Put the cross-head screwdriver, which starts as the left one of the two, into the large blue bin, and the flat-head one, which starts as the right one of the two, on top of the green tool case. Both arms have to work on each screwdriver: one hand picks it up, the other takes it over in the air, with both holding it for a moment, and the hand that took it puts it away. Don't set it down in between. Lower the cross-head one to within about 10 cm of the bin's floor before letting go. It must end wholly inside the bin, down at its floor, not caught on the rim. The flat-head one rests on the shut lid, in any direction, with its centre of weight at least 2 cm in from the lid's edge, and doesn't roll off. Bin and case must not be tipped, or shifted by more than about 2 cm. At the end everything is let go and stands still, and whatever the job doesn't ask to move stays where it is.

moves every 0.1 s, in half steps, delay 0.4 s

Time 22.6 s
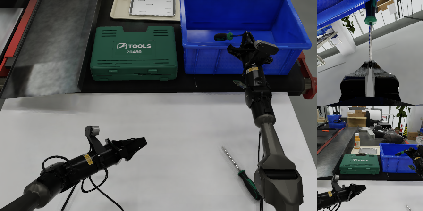C553 R577651439498483599408463492005 L490670350585513551461581544054

R495398473519500492495 L500500496491502491500
R495394471519500492495 L500498496495502493500
R495390471521500492495 L500496496
R495390471521500492495 L500494496
R495390469521500492495 L500492496
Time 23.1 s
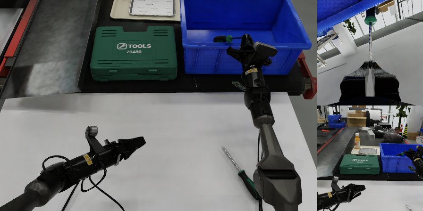C553 R577654440498485599408462493005 L489672350585512551467588535054

R495388469521500492495 L502492496
R495390469521502490495 L502494496
R497396472519502492495 L500496498
R499412476517500494495
R498442484512500499495
